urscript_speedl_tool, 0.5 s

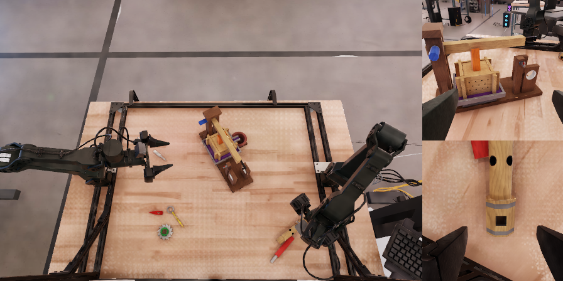R 341 974 129, 0 100 1, -55 0 83, 57. L -165 845 344, 95 22 21, 21 1 -98, 79. Camera 1043, -1 90 43, 100 1 0

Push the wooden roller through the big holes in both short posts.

speedl(in_tool([0.001, 0.001, 0.082, 0.00, 0.00, 0.00]), a=5) # right
rq_move(77) # right
speedl(in_tool([0.000, 0.000, 0.000, 0.00, 0.00, 0.00]), a=5) # left
rq_move(2) # left
